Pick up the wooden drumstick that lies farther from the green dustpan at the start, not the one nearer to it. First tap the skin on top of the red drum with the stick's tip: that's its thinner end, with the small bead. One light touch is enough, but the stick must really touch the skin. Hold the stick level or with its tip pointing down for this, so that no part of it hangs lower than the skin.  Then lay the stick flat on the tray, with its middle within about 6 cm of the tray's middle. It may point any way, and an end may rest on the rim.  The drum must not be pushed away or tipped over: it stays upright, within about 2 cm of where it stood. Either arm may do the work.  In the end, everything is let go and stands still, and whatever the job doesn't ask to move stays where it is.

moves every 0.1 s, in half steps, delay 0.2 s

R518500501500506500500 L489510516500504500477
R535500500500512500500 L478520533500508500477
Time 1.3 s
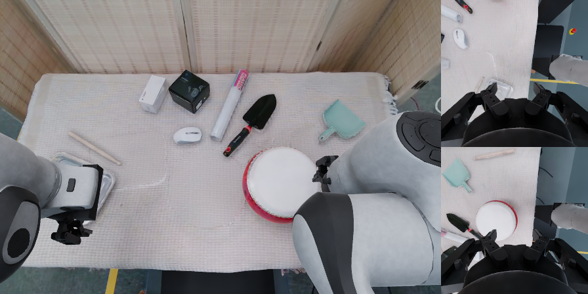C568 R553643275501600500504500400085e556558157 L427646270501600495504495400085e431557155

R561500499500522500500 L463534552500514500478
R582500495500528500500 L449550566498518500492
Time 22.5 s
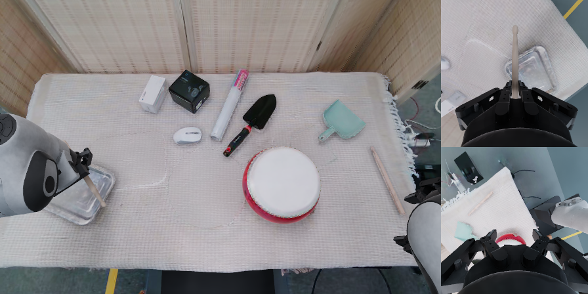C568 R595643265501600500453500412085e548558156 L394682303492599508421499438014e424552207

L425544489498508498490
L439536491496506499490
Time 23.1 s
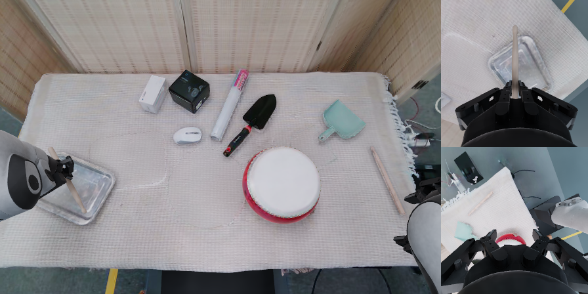C568 R595643265501600500453500412085e548558156 L380690301495600507419500442014e422554216

L465576496
L479566498
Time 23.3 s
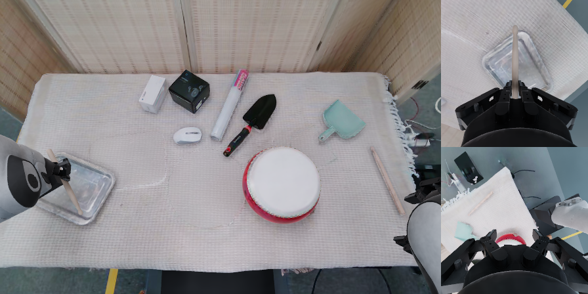C568 R595643265501600500453500412085e548558156 L375695300496600507418500443014e421556220

L492560501
L500548502
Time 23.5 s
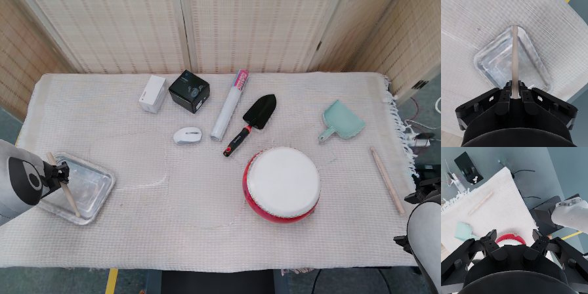C568 R595643265501600500453500412085e548558156 L373700299496600506417500444014e420558225

L505540503
L504526501
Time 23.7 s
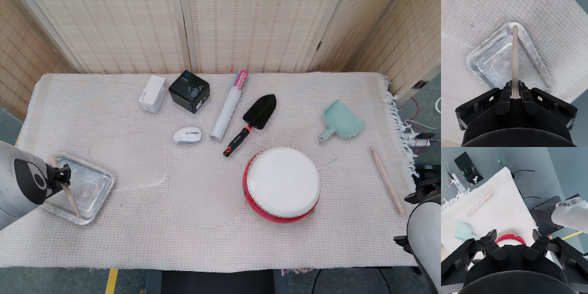C568 R595643265501600500453500412085e548558156 L372704299496600506417499444014e420560229

L504522501
L504518501
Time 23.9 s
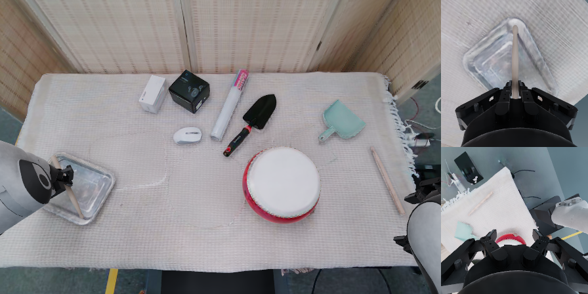C568 R595643265501600500453500412085e548558156 L372707300496600505417499444014e419562231

L504518501
L504520499
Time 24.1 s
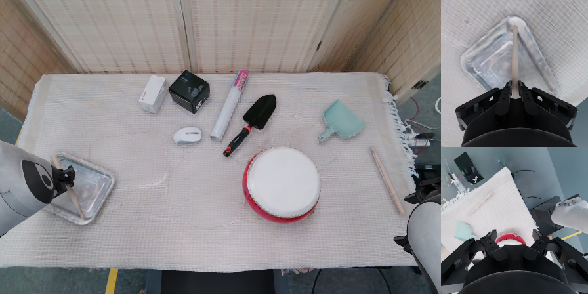C568 R595643265501600500453500412085e548558156 L372708300496600505417499444014e419562232

L502522500
L502522500
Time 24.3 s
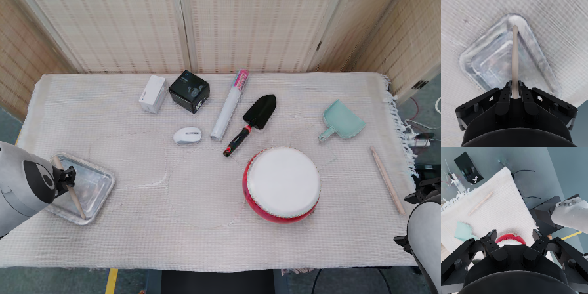C568 R595643265501600500453500412085e548558156 L373709300496600505417499444014e419563233

L502516500
L502512500
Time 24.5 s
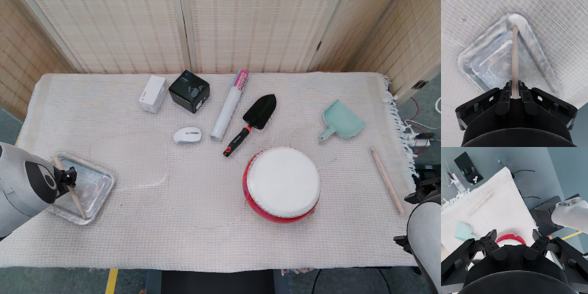C568 R595643265501600500453500412085e548558156 L372710300496600505417499444014e419564234

L504506501
L504502501
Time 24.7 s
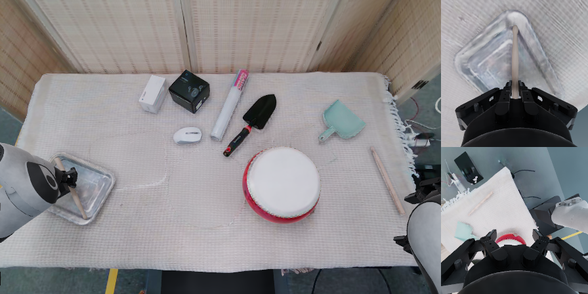C568 R595643265501600500453500412085e548558156 L372712300496600505417499444014e418564234

L504500501
L504502499
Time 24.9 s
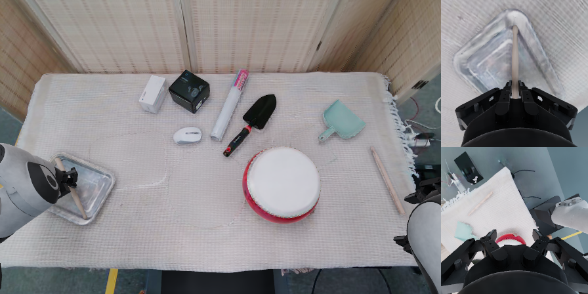C568 R595643265501600500453500412085e548558156 L372712300496600505417499444014e418564235

L504502499
L504502499
L504502499
hold
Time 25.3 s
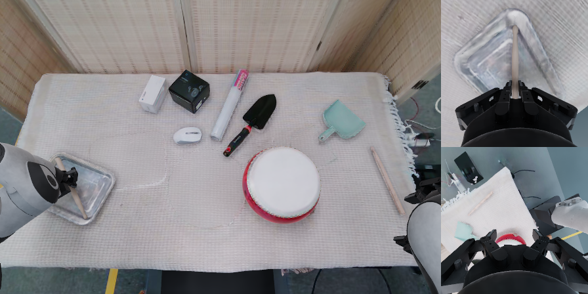C568 R595643265501600500453500412085e548558156 L373712300496600505417500444014e418564235

hold
hold
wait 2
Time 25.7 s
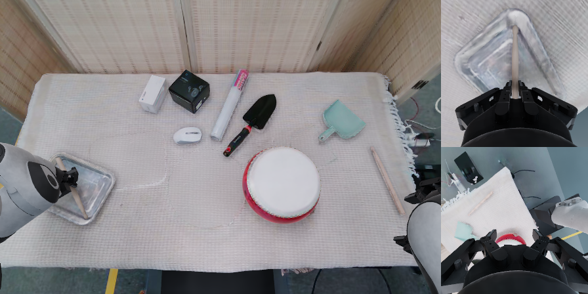C568 R595643265501600500453500412085e548558156 L373712300496600506417500444014e418564235

hold
L500500498500500500540
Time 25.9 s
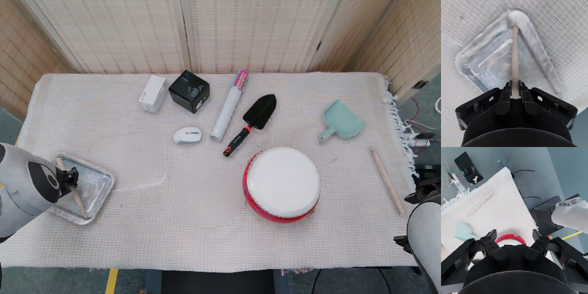C568 R595643265501600500453500412085e548558156 L373712300496600506417500444014e418564235

L502500498500500500540
L502498498500500500540
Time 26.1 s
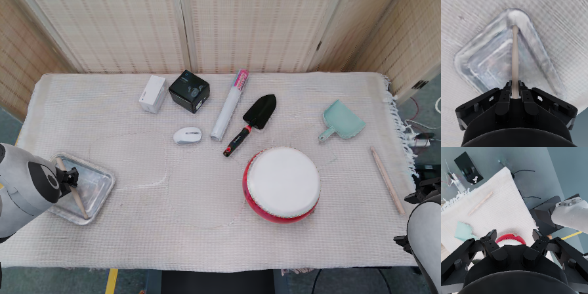C568 R595643265501600500453500412085e548558156 L373712300496600506417500444014e418564235

L502498498500500500531
L502498498500500500519
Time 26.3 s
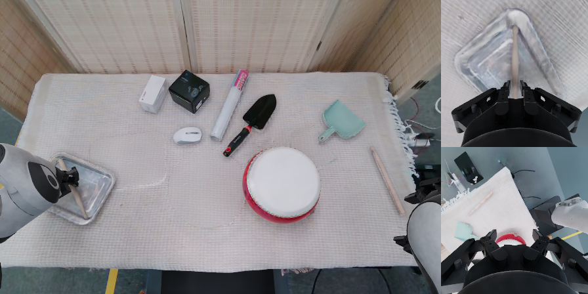C568 R595643265501600500453500412085e548558156 L373712300496600506417500444036e418564235

L502498498500500500508
hold
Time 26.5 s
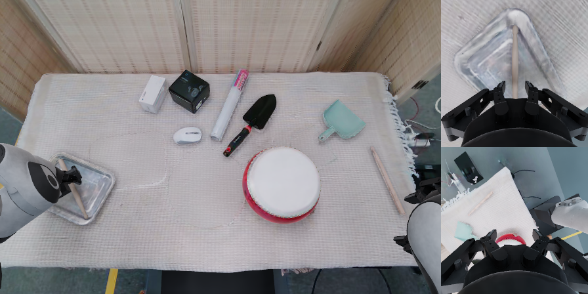C568 R595643265501600500453500412085e548558156 L373712300496600506417500444055e418564235

hold
hold
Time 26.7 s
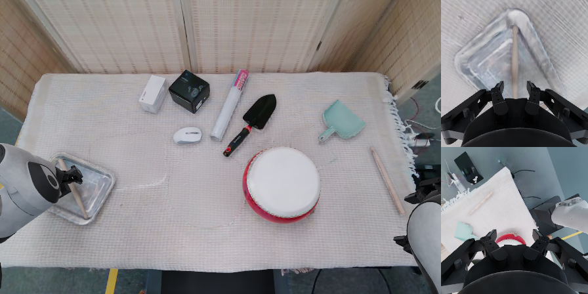C568 R595643265501600500453500412085e548558156 L373712300496600506417500444055e418564234

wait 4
L502482498
L502466498
L502436498
L501408496
L505380493
L506364491
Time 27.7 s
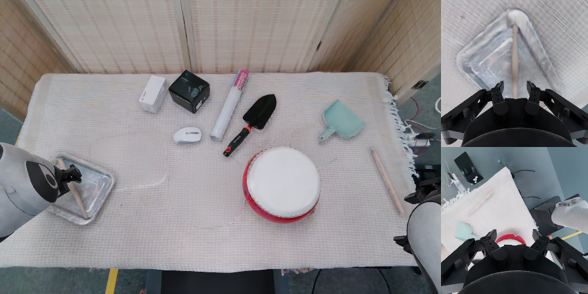C568 R595643265501600500453500412085e548558156 L372708301496600506417500445055e419562232

L510370486
L511382484
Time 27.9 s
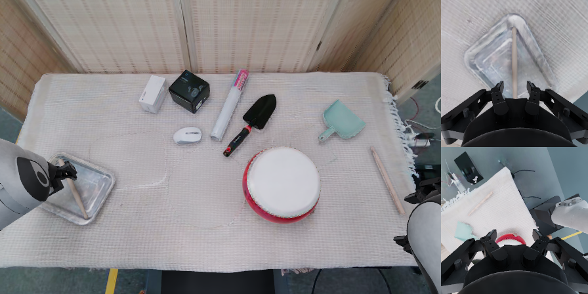C568 R595643265501600500453500412085e548558156 L372700302496600506416500445055e420559226

L510410480
L509432480
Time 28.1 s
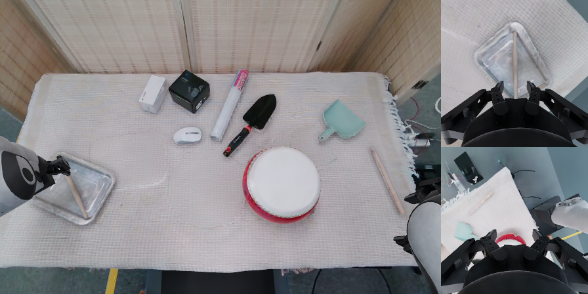C568 R595643265501600500453500412085e548558156 L372690302496600507416501445055e420556219

L506460479
L504480479494498503500
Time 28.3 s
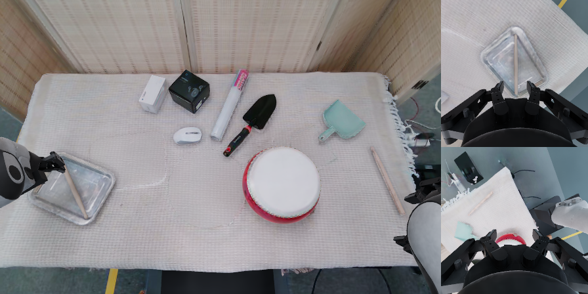C568 R595643265501600500453500412085e548558156 L372684302497600508416502445055e420554215

L505490481494498503500
L505494481494498503500
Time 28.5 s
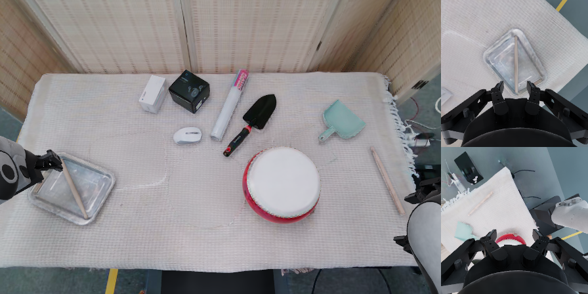C568 R595643265501600500453500412085e548558156 L372683302497600508416502446055e421554213

L503492483494496503500
L501492484494496503500
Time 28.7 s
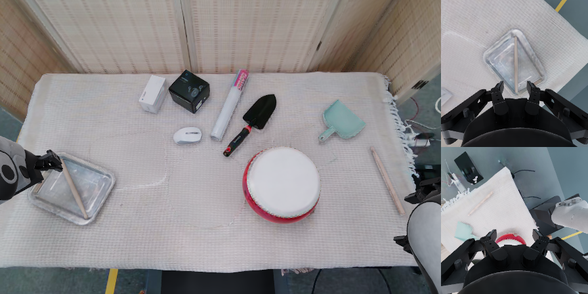C568 R595643265501600500453500412085e548558156 L373683302497600508416502446055e421554213

L501490484494496503500
L501490484
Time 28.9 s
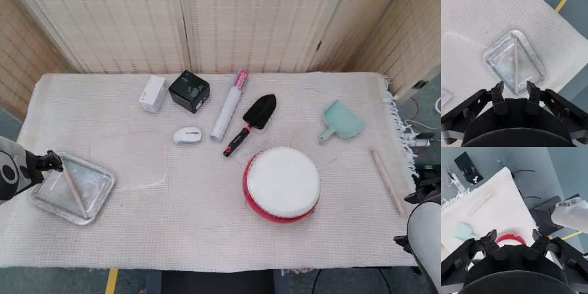C568 R595643265501600500453500412085e548558156 L373683302497600508416502446055e421554213

L501490484
L501490484
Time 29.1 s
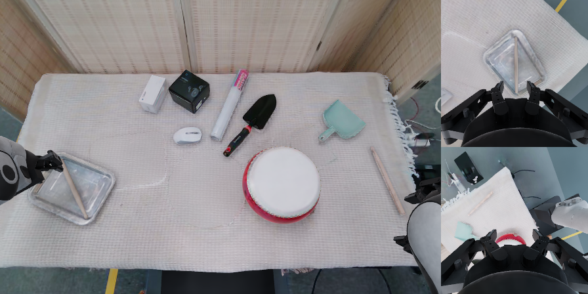C568 R595643265501600500453500412085e548558156 L373683302497600507416501446055e421554213

L501490484
L502490487
L502490491
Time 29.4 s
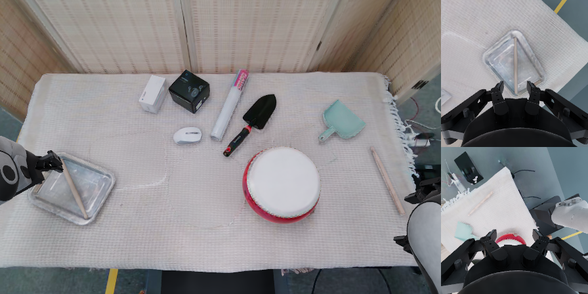C568 R595643265501600500453500412085e548558156 L373683301496600506416500445055e421553212

L503494493
L501498494
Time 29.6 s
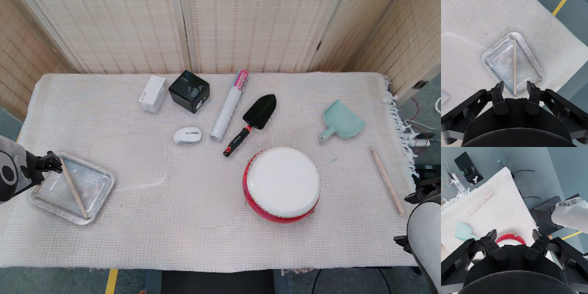C568 R595643265501600500453500412085e548558156 L373682300496600505417499445055e421553212

L501500494
L501500496
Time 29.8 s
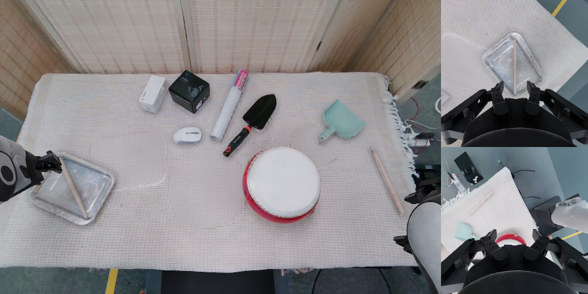C568 R595643265501600500453500412085e548558156 L373682300496600505417499444055e421553211

hold
hold
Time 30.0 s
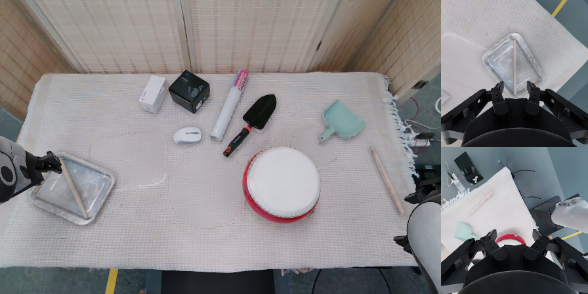C568 R595643265501600500453500412085e548558156 L373682300496600505417499444055e421553211

hold
hold
hold
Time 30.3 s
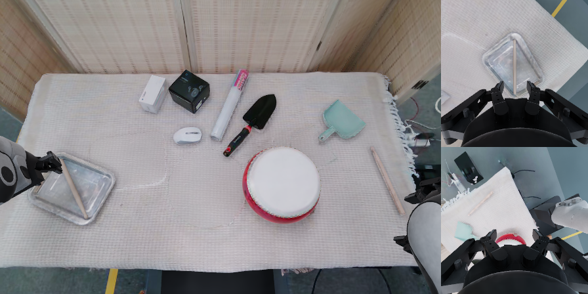C568 R595643265501600500453500412085e548558156 L373682300496600505417499444055e421553211

hold
hold
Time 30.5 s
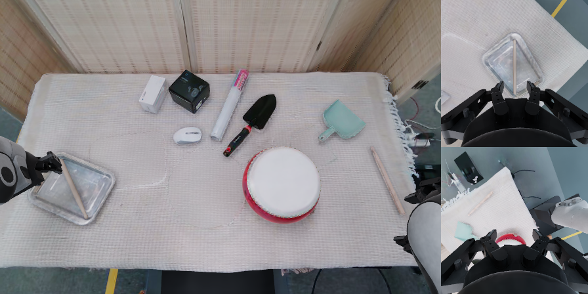C568 R595643265501600500453500412085e548558156 L373682300496600505417499444055e421553211

hold
hold
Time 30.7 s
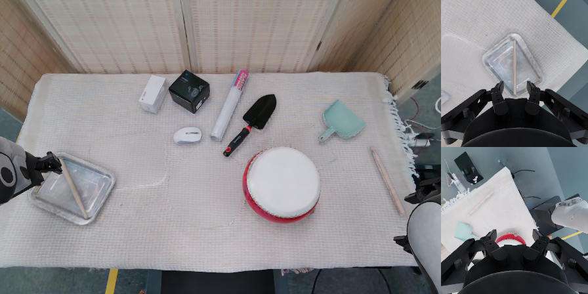C568 R595643265501600500453500412085e548558156 L373682300496600505417499444055e421553211

hold
hold
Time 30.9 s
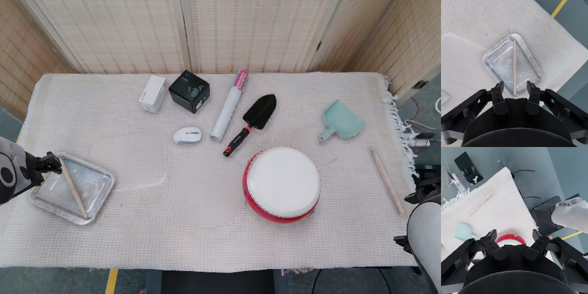C568 R595643265501600500453500412085e548558156 L373682300496600505417499444055e421553211

hold
hold
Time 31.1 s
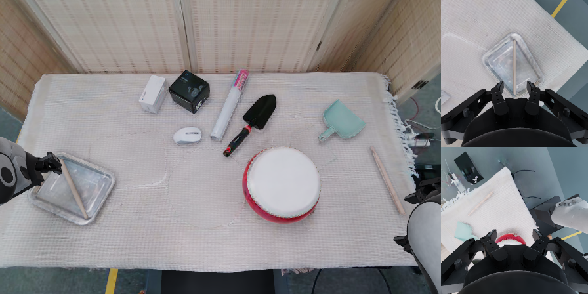C568 R595643265501600500453500412085e548558156 L373682300496600505417499444055e421553211

hold
hold
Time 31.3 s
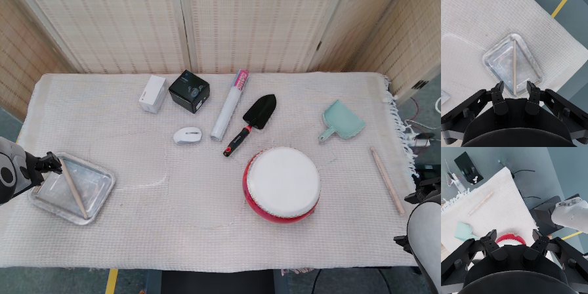C568 R595643265501600500453500412085e548558156 L373682300496600505417499444055e421553211

hold
hold
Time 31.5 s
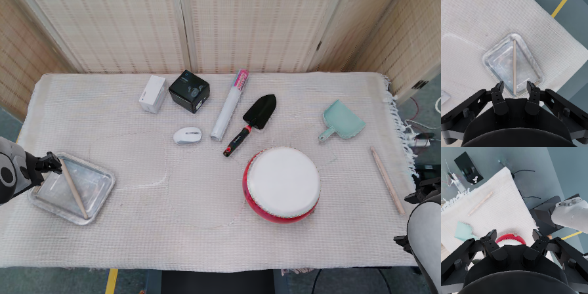C568 R595643265501600500453500412085e548558156 L373682300496600505417499444055e421553211

hold
hold
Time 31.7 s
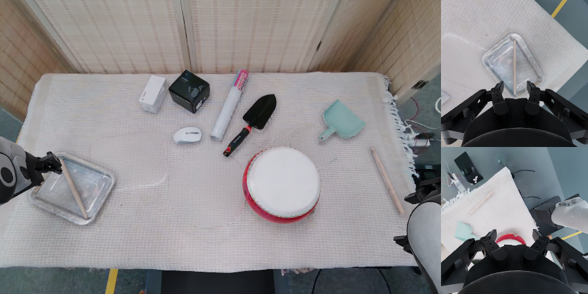C568 R595643265501600500453500412085e548558156 L373682300496600505417499444055e421553211

done
